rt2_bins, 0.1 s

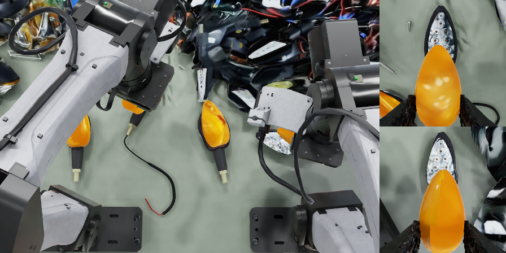R 135 -171 96, -1 0 -100, 96 -27 -1, 40. L 206 89 93, -1 1 -100, -43 -90 0, 40. Camera -10 2 882, 20 1 -98, 0 -100 -1

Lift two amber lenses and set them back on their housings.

0 128 128 128 128 128 128 161 128 128 128 128 128 128 161
